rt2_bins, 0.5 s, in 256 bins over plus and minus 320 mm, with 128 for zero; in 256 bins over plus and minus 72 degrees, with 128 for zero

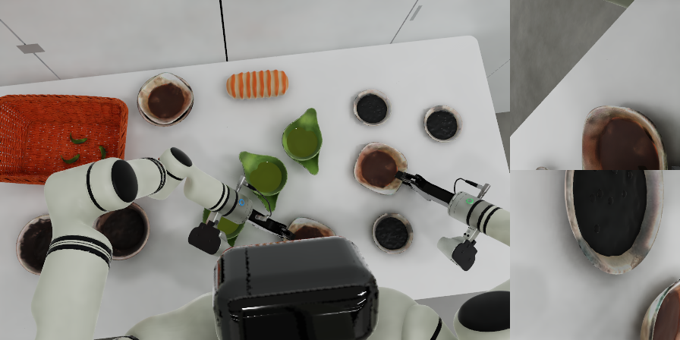R 264 -338 26, 57 49 -66, 35 58 73, 19. L 168 -61 27, -36 -64 -68, 34 59 -73, 22. Camera 98 12 1032, 21 -2 -98, -10 -99 0

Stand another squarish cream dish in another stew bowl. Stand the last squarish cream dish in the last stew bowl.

0 128 128 127 128 128 128 255 128 128 126 128 128 128 255
